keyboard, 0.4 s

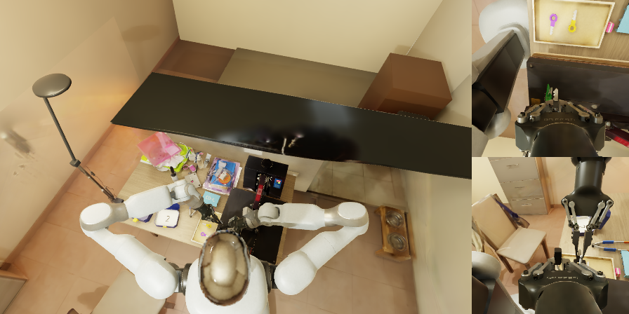R -67 1203 358, -78 62 -5, 7 16 98, 14. L -85 1218 406, 51 83 -22, 24 11 97, 12. Camera 1455, 1 83 56, 100 -1 0

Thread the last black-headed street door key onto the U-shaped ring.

R> f1 x13 L> d2 f7 k5 e2 x12
